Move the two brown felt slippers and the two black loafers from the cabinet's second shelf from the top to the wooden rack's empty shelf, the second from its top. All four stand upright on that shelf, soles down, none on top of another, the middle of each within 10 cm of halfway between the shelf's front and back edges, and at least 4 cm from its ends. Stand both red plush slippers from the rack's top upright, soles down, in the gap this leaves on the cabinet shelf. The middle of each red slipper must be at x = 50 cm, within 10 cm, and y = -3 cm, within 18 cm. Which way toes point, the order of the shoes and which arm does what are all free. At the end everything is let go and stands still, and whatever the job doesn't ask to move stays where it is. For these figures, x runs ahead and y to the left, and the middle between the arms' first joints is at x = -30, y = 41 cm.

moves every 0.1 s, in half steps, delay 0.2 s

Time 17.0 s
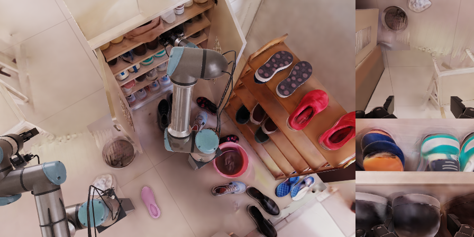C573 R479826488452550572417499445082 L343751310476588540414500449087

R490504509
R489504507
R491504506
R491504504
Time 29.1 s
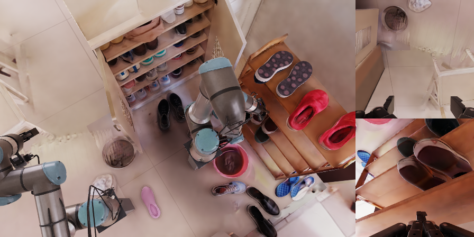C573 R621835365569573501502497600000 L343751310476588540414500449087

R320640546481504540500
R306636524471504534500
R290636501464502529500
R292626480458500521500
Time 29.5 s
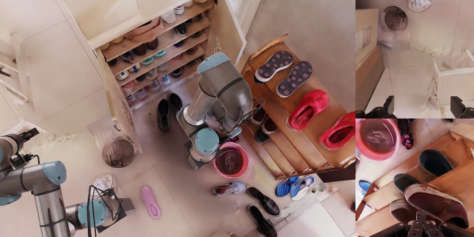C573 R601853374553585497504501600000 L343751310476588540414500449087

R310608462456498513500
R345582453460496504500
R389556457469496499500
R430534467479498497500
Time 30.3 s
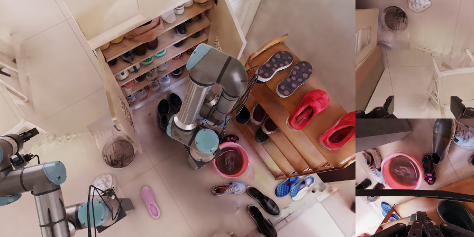C573 R565874370545586475502527596000 L343751310476588540414500449087

hold
hold
hold
hold
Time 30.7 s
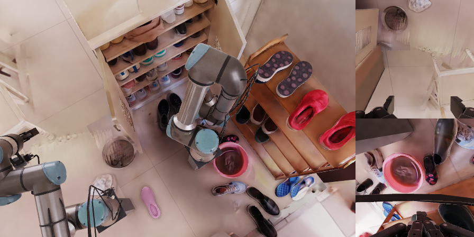C573 R565874369545585474502528596000 L343751310476588540414500449087

R499502504
R494512516504500499500
R483528531506502499500
R469548551508504498500
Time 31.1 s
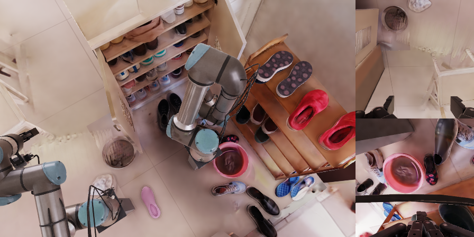C573 R564874369545585473503529596000 L343751310476588540414500449087

R452570567511508495500
R433594580513510495500
R412616585515512492500
R391636584517512492500
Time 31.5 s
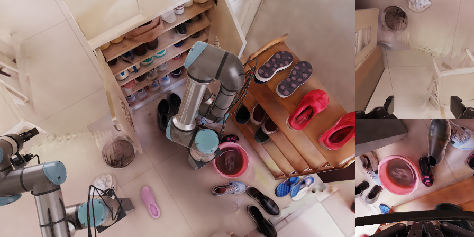C573 R561879374546585475504526597000 L343751310476588540414500449087

R372654576518512489500
R358670561520514489500
R350680543520514489500
R347686521520514489500
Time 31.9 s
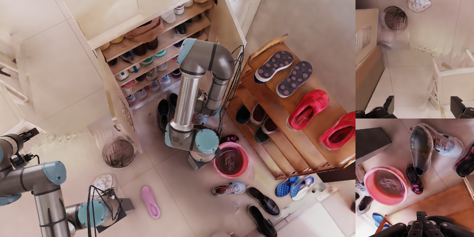C573 R550894385548585479510519598000 L343751310476588540414500449087

R350686499520514489500
R359680481520512489500
R375666467518512489500
R393648458516510490500
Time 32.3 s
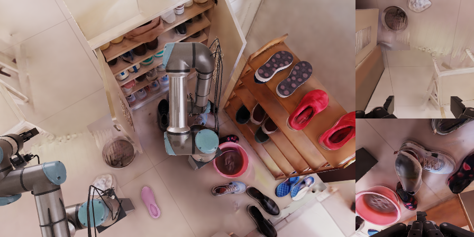C573 R532916389551584483516510598000 L343751310476588540414500449087

R416622459515508492500
R440590465511506493500
R463558474507504496500
R478534485
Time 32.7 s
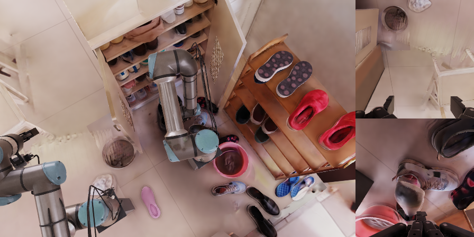C573 R518934385554583486521503598000 L343751310476588540414500449087

R490518492
R495510495
R498504499
hold
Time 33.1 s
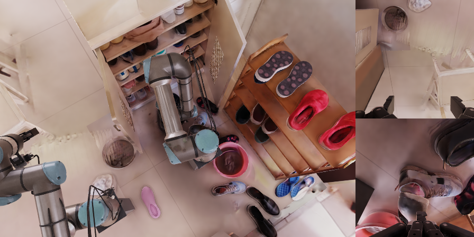C573 R515939382555583488522500598000 L343751310476588540414500449087

hold
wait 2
R507508494502500501540
R514516490507502504540
R523524486512504505540
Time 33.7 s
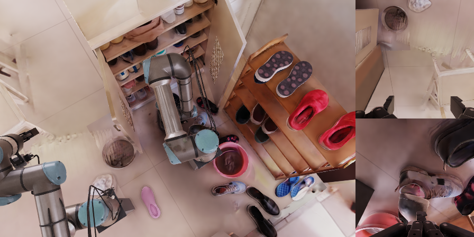C573 R515939382554583488522500597000 L343751310476588540414500449087

R529528483514504507540
R530530480514506507540
R530530480516506506540
R530530480514506507540
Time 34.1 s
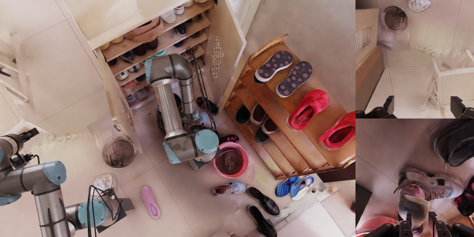C573 R517942381553585491523496597035 L343751310476588540414500449087

R528530481514504507540
R527528483514504507537
R525526484512504505522
R523522486512504505510
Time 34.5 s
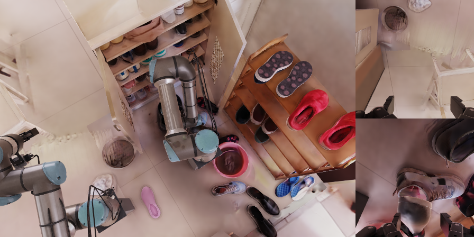C573 R520946379550587495526491596071 L343751310476588540414500449087

R520518487509504504507
R518516489509502504500
R516514490507502504500
R516514490507502504500
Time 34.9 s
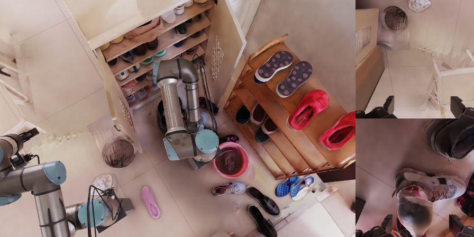C573 R523949377548588499527487595087 L343751310476588540414500449087

R514514490507502502500
R514512490507502502500
R512512491505502503500
R511510493505502503500
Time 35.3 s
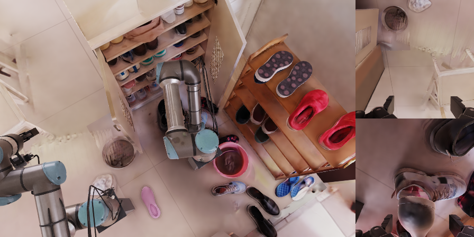C573 R524951376546589501528484595087 L343751310476588540414500449087

R509510496
R509508496504502501500
R509508496
R507506496504502501500
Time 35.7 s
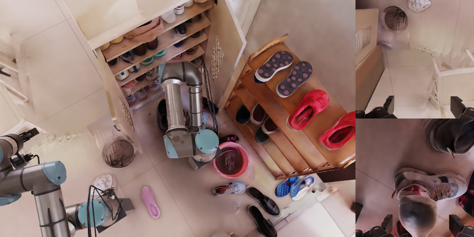C573 R526952375545589503529482594087 L343751310476588540414500449087

R507506496
R508506498
R506506499502502501500
R506506499
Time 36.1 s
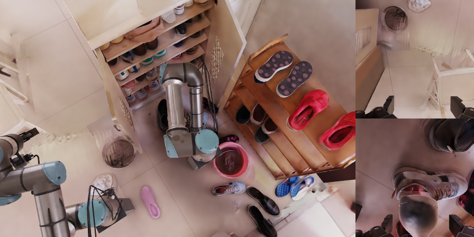C573 R526953375545589504530481594087 L343751310476588540414500449087

R505506497502502501500
R505506497
R507506496504500501500
R507506496
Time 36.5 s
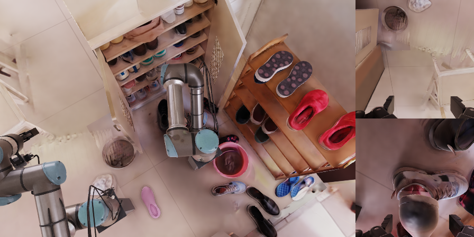C573 R527953374544589505531480593087 L343751310476588540414500449087

R508506498
R506504499
R504502499
hold
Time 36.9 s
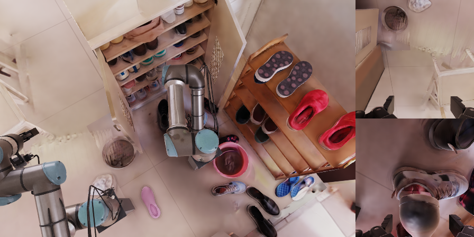C573 R528954374544590506531479593087 L343751310476588540414500449087

hold
hold
hold
R508510500499500494500
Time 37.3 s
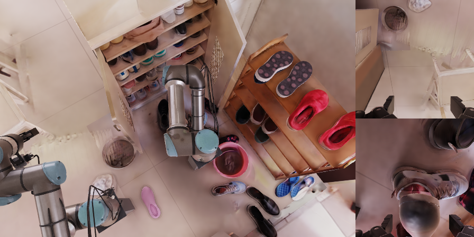C573 R528954374544590506530479593087 L343751310476588540414500449087

R514518499497500486500
R518524498496500483500
R520526497495500481500
R520526499495500479500
R520526499495498479500
R518524500495498481500
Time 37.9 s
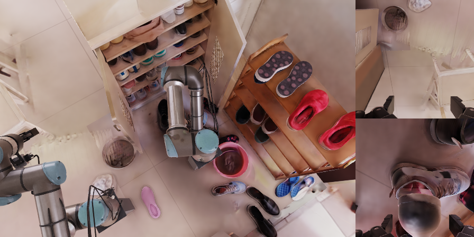C573 R530957374549587505529478593087 L343751310476588540414500449087

R516522500496498484500
R514520499498500490500
R512518499499500494500
R512516499
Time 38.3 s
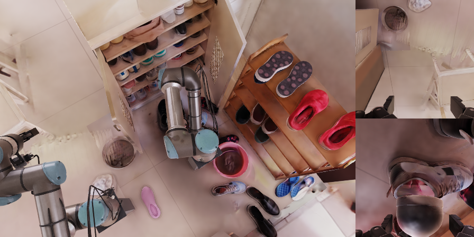C573 R532960374556583504527478594087 L343751310476588540414500449087

R510516500
R511514502
R509512502
R509510502
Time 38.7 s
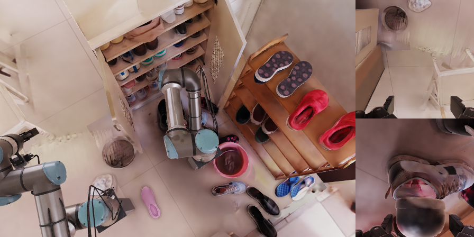C573 R534962374557582503527478594087 L343751310476588540414500449087

R508510500
R506508501
R506508501
R506508501500500498500
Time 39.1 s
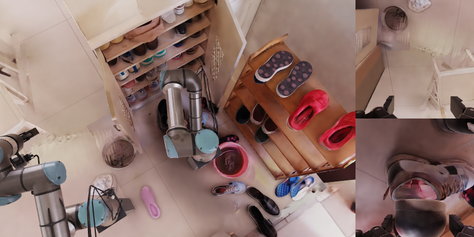C573 R535963374558582503527478594087 L343751310476588540414500449087

R506508501
R506506501
R506506501
R504506499
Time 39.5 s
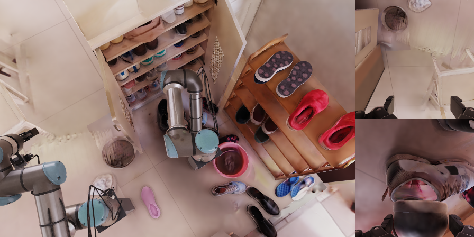C573 R535964374558582503527477594087 L343751310476588540414500449087

R504506501
R504506501
R504506501
R504506501
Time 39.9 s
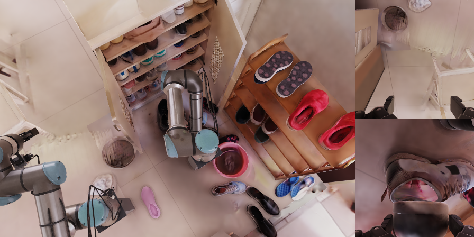C573 R536965374558581503527478594087 L343751310476588540414500449087

R504506501
R504504499
hold
hold
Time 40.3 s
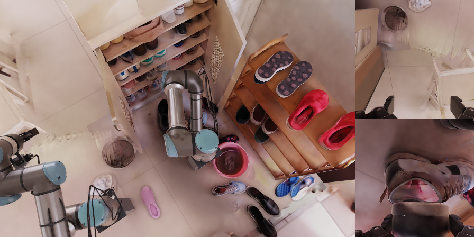C573 R537966374558581503527478594087 L343751310476588540414500449087

hold
hold
hold
R500498500500500498460
R500498500500500498460
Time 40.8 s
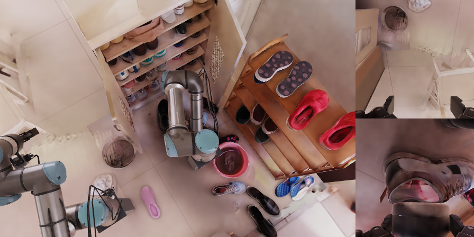C573 R537966374558581503527478594087 L343751310476588540414500449087

R498500500500500498460
hold
R499500502500500500460
R499500502500500500460
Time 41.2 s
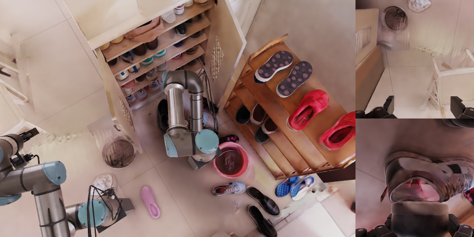C573 R537966374559581503527478594080 L343751310476588540414500449087

R485462506494494491460
R469424509488490482490
R457388510481484474490
R449364510477480466490
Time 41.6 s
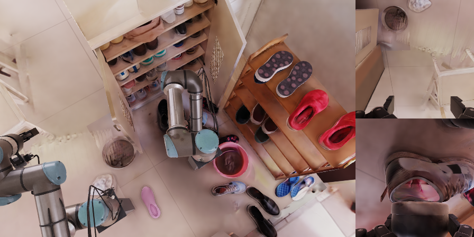C573 R536965374560580502526478594081 L343751310476588540414500449087

R445350509477478462490
R442344508474476461490
R456378505480482470490
R470414503487488479490
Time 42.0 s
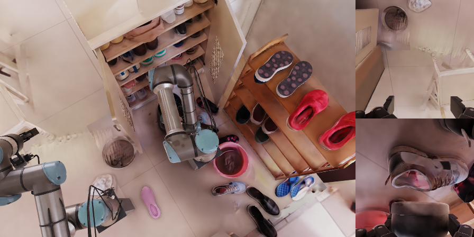C573 R530951376569572500516484597081 L343751310476588540414500449087

R484450500493494487490
R494474499496496493490
R498488499
R501494498
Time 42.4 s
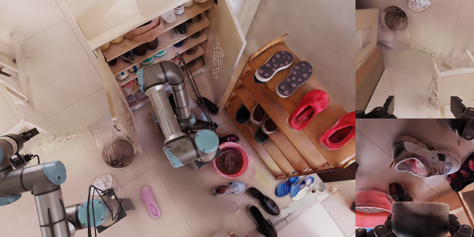C573 R526939377576565500509489599081 L343751310476588540414500449087

hold
hold
hold
hold
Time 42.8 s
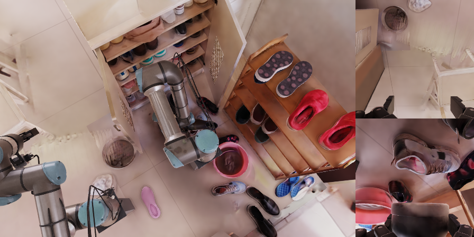C573 R526938377577564501508489599081 L343751310476588540414500449087

hold
hold
hold
hold
hold
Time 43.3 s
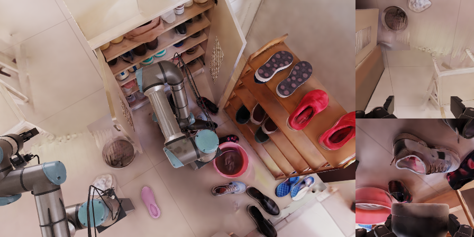C573 R526938377577564501508489599081 L343751310476588540414500449087

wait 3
R497496505
R494482516500498500490
R488460534502494501490
R481430556504490501490
R477398574504486501490
R470368590506482499490
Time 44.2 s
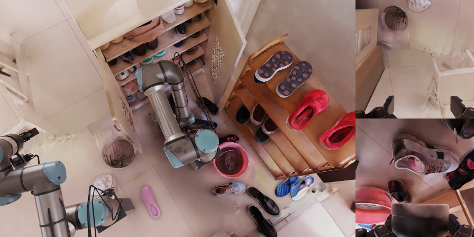C573 R525936378577564501508489599080 L343751310476588540414500449087

R467338601508478498490
R466310605507476496490
R465284603509472496490
R470262596509470496490
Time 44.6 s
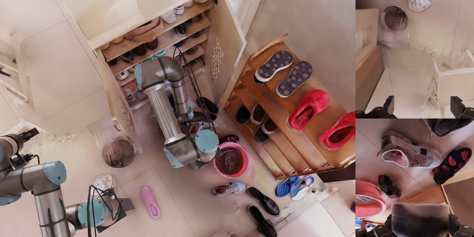C573 R522922388576564508501487599080 L343751310476588540414500449087

R478310569507476496490
R482300560509476494490
R487288546509476494490
R492262537510472491490
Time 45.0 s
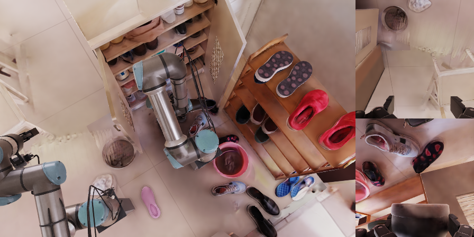C573 R518897400576563518490484598081 L343751310476588540414500449087

R499244523512470489490
R503298512510476491490
R509298496510478489490
R514302482510478489490
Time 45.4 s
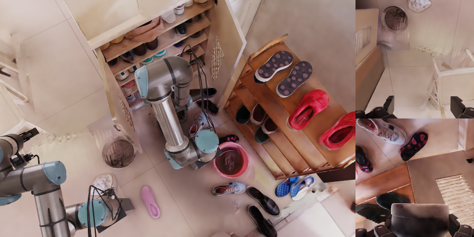C573 R517870405575559529479480596081 L343751310476588540414500449087

R523292468511476487490
R530290454513476487490
R537300442513476487490
R541316432513478487490
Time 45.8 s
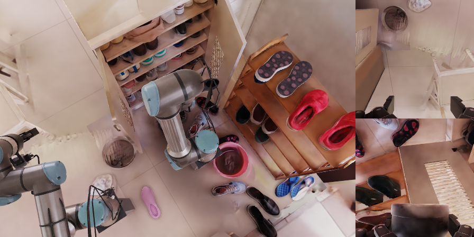C573 R518846404574555538469478592081 L343751310476588540414500449087

R544338426511480485490
R546360425511482485490
R544382426509486487490
R541404432509488487490
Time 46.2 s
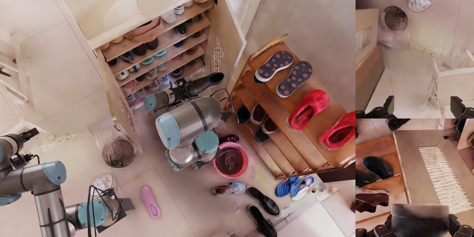C573 R523823396573548548459475588081 L343751310476588540414500449087

R535424440508490490490
R529442452506492492490
R522460464505494495490
R513476476
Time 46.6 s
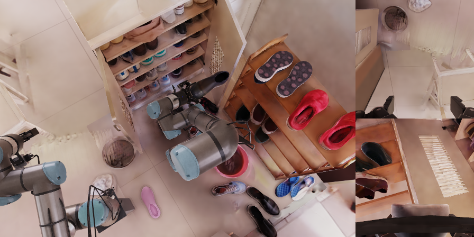C573 R528811388573543553453474585081 L343751310476588540414500449087

R507486486
R504492493
R503496495
hold
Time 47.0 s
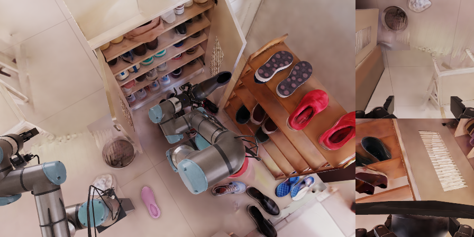C573 R530807385572541555451473583081 L343751310476588540414500449087

hold
hold
hold
hold
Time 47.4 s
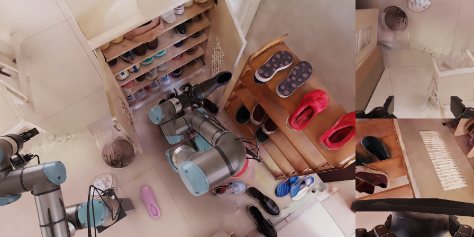C573 R530807384572541556451474583081 L343751310476588540414500449087

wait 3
R500502502
R507504504496504501490
R517510510494506501490
R530516515492510502490
R544522520488514503490
R559526525487518505490
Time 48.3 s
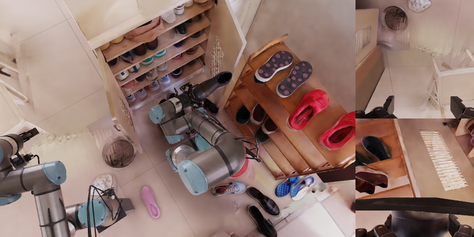C573 R531807385573541555452474584080 L343751310476588540414500449087

R574532527485522506490
R590536530483526508490
R605540532482528509490
R619542531482530511490
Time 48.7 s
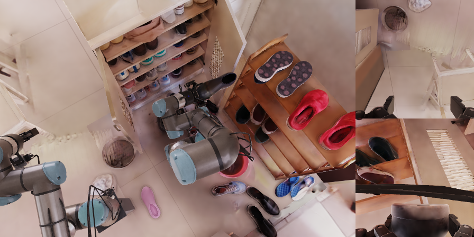C573 R537810388576545547458478588080 L343751310476588540414500449087

R635544529482530511490
R650544523482530511490
R666544515484530510490
R680542504486530510490
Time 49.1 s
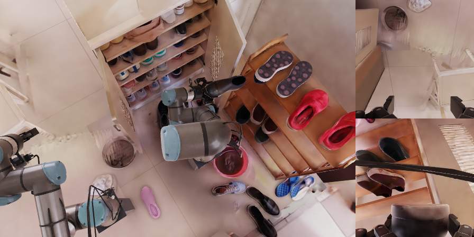C573 R551815391579551534470484594080 L343751310476588540414500449087

R691538491487528507490
R700534476487528505490
R708528458488526503490
R712524440487526499490
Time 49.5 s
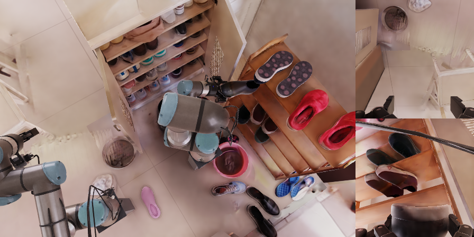C573 R571821393580556520483489598080 L343751310476588540414500449087

R713518420489524497490
R710514400488524493490
R704508381487522491490
R694502365485522487490
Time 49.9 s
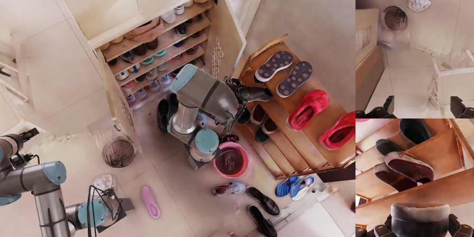C573 R596824387581558509493494600080 L343751310476588540414500449087

R680498350482522486490
R665494339480522484490
R646492331480520484490
R627488329478520485490
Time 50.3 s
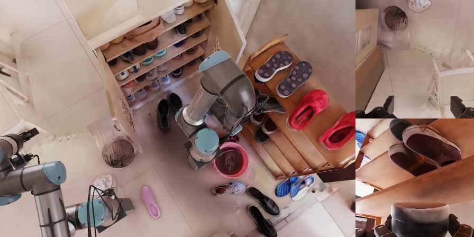C573 R620825372584554498503500600080 L343751310476588540414500449087

R608486332478518485490
R590486338476516487490
R573486351476516487490
R558486365479514489490
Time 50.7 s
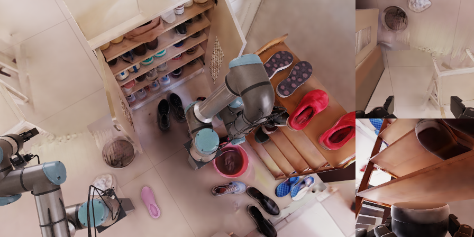C573 R636824352587548486511508599080 L343751310476588540414500449087

R542486385482512492490
R531488406484510494490
R521492433488506495490
R512494456493504498490
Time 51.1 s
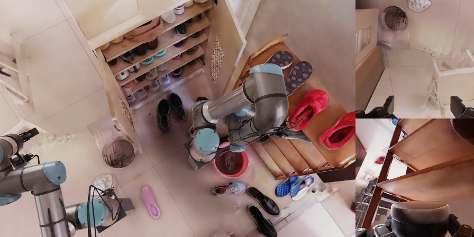C573 R644822335588542477518516597080 L343751310476588540414500449087

R508496475
R505498486
R502500493
hold
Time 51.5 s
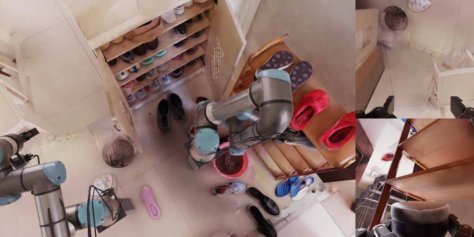C573 R646821329588540474520520596080 L343751310476588540414500449087

hold
hold
hold
R504502501
